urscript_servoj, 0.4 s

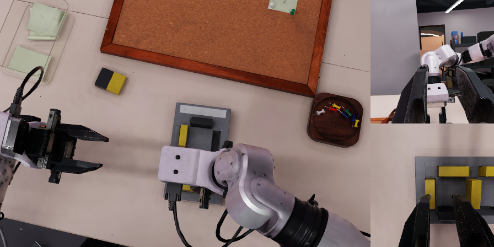R joints -71 -44 56 -21 18 65 63, 245 -31 80, -4 38 -92, 99 11 0, 22. L joints -16 37 2 -4 -63 3 -80, 227 96 241, 2 -89 46, -100 -5 -5, 28. Camera 143 -37 844, 23 5 -97, 23 -97 0
servoj([-1.2372, -0.7760, 0.9793, -0.3703, 0.3137, 1.1362, 1.0985]) # right
rq_move(186) # right
servoj([-0.2835, 0.6380, 0.0330, -0.0639, -1.1047, 0.0440, -1.3941]) # left
rq_move(169) # left

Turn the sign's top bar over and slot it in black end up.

servoj([-1.1627, -0.8027, 0.9334, -0.4450, 0.3347, 1.1436, 1.0630]) # right
rq_move(182) # right
rq_move(167) # left
